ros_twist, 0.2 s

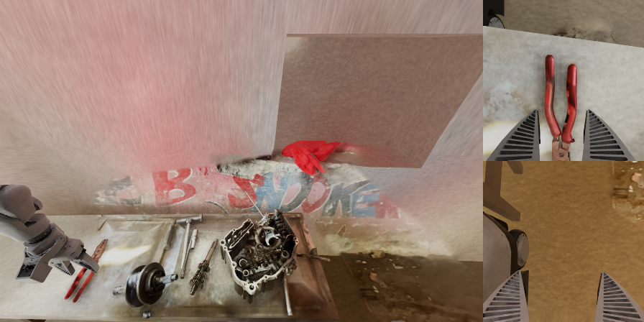R 149 -410 -121, 14 0 -99, -1 -100 0, 119. L 376 605 29, 9 1 -100, -11 99 0, 74. Base. Camera 43 23 720, 84 0 -54, 0 -100 0

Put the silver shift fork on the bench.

right_twist: {linear: {x: 0.000, y: 0.000, z: 0.000}, angular: {x: 0.00, y: 0.00, z: 0.00}}
right_gripper: {position: 0.119}
left_twist: {linear: {x: -0.046, y: 0.008, z: 0.140}, angular: {x: 0.03, y: 0.07, z: -0.02}}
left_gripper: {position: 0.075}
cmd_vel: {linear: {x: 0.000, y: 0.000}, angular: {z: 0.00}}
